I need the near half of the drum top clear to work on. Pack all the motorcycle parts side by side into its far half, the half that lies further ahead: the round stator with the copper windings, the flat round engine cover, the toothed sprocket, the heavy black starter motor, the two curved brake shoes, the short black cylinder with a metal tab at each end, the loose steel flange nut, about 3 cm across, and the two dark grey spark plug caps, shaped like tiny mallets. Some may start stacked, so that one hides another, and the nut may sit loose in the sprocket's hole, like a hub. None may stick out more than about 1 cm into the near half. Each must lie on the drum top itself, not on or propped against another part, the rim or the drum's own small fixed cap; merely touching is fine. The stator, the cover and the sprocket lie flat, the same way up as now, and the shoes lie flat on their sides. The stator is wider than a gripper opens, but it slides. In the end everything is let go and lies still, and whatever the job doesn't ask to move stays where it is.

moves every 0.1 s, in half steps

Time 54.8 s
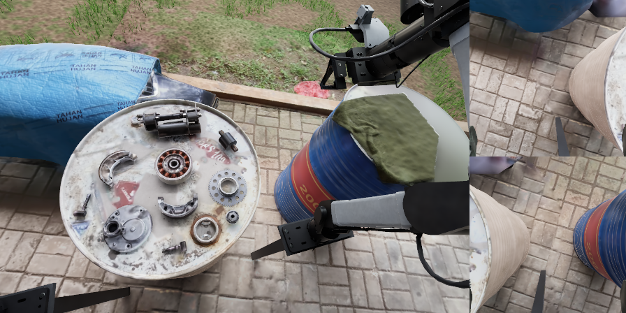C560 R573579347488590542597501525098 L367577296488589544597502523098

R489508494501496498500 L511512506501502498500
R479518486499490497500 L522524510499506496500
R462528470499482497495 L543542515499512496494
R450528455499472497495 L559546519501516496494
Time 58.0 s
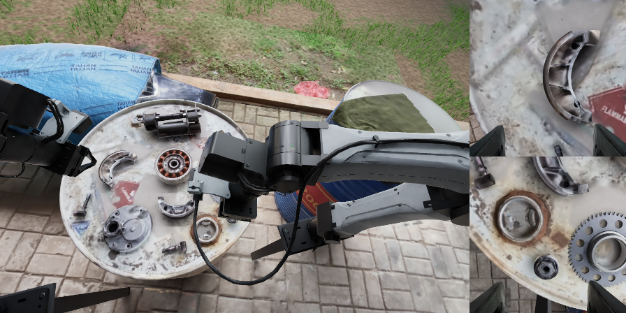C560 R509619285475597500504501600055 L423625314514592537594500465060

R442528448503466499495 L510520501
R438522448502464501500 L508518501497502501500
R438520448501464503500 L507518498
R456510463501474503500 L503514497
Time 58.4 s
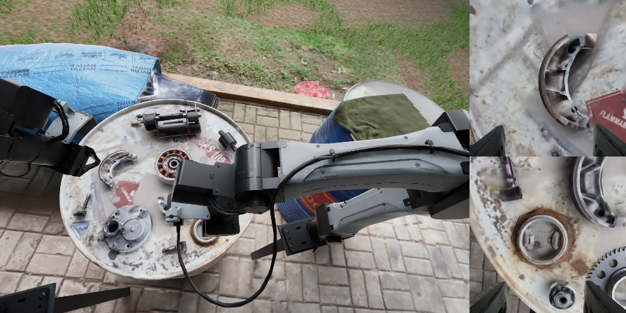C560 R501625278478597497488500599050 L424626315514592537593500464060

R463508466499478502500 L501514496
R467504467499478502500 L501514496
R466506465500478500500 L502514494
R472510467498480499500 L502514494
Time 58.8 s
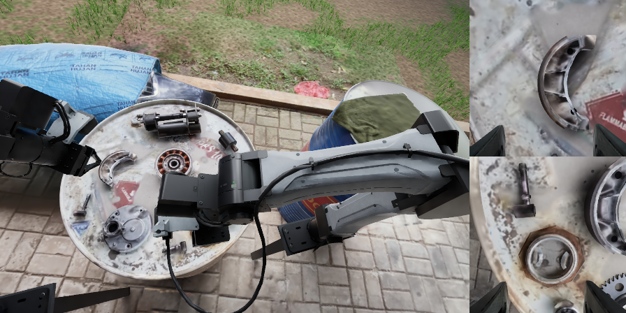C560 R496627274478597496480499598050 L425626315514591538593500464060

R478508473498482499500 L500514494
R481504476498484499500 L500514494
R486500480498488499500 L500514494
R486500480498488499495 L500512494
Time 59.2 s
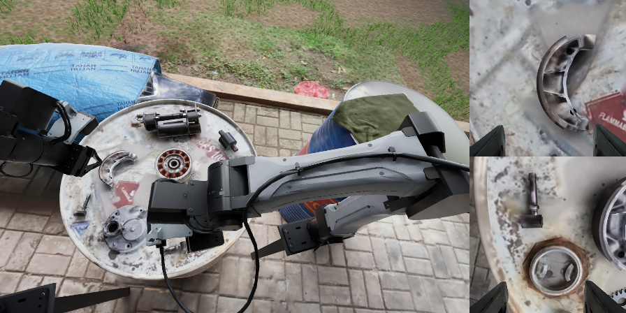C560 R494628272479598495475499597049 L425627315514592537593500464060

R488502479498488499495 L500510494
R487504478498486499500 L499506496
R487506478498486499500 L499504497
R490502481498488499500
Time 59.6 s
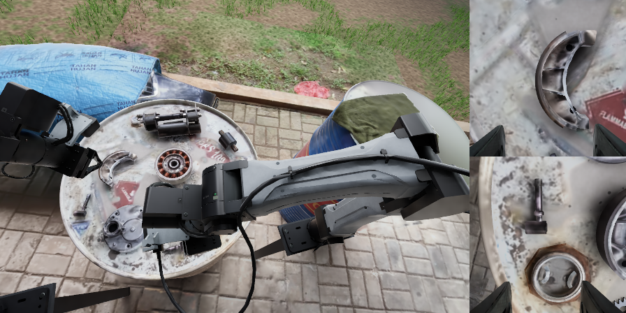C560 R492629271479598495472499596046 L425628315514592536593500464060

R493500485498490499500
R494498487498492499500
R496498488498494499500
R498498489498494499500
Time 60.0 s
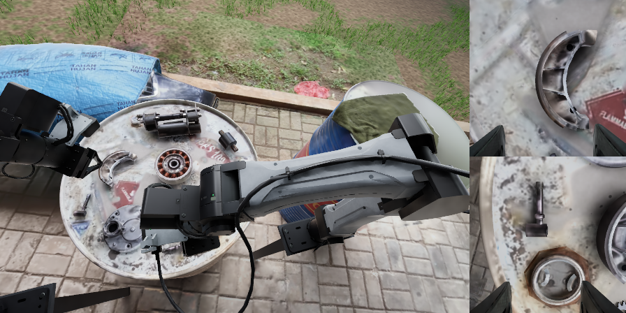C560 R492629271479598494471499596046 L425628315514592536593500464060

R498498489498494499500
R500498489
R500500494
R503500497
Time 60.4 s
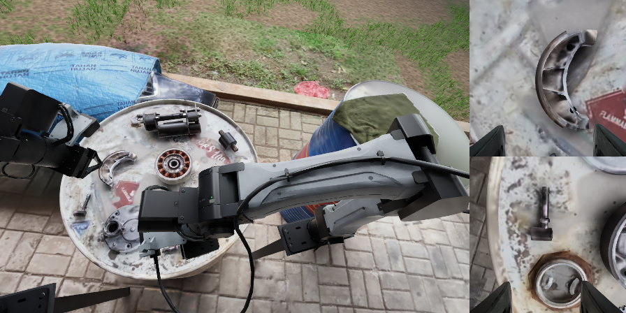C560 R491629269478597493468500595046 L425628315514592536593500464060

hold
hold
hold
hold
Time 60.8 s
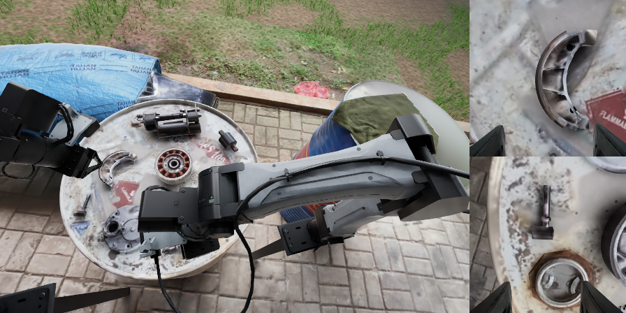C560 R491629269479598493468500595046 L425628315514592536593500464060

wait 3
R492516497
R487532493501502498500
R480558491501504498500
R478572490500506500500
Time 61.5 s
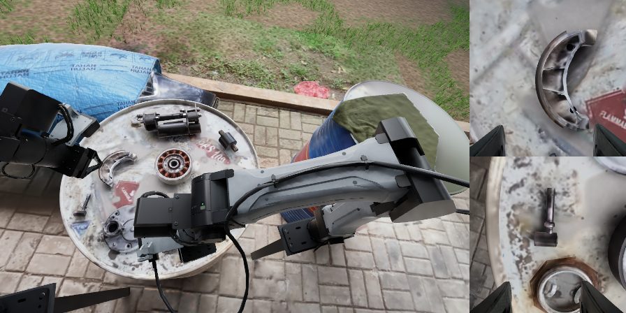C560 R490634268481598493467501594046 L425628315514592536593500464060

R482560496499508502500
R488556498499510502500
R485546499501510503500
R488546498501508503500
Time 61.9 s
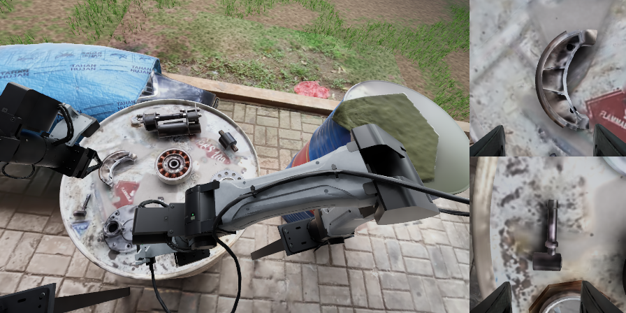C560 R487641267481598493469501595046 L425628315514592536593500464060

R494546500502508501500
R497540503502508501500
R499528504502508501500
R501526504502508501500
